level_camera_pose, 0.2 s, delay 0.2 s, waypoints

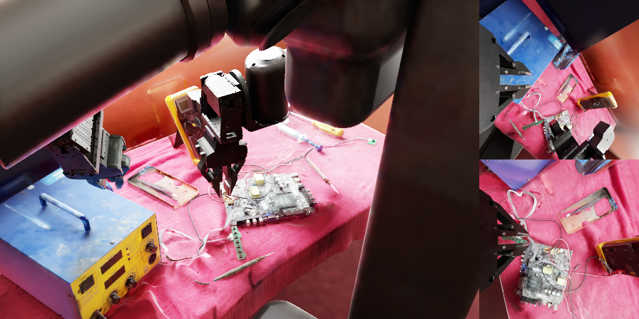R -37 591 730, -1 100 1, 91 1 41, 13. L -218 476 612, -1 86 51, 100 -1 4, 20. Camera 677, 0 58 81, 100 0 0
R491648433499600501591501541013 L446619403499586551600499504020

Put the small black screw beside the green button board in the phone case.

R500650425500600500595500531014 L446619403499586551600499504019
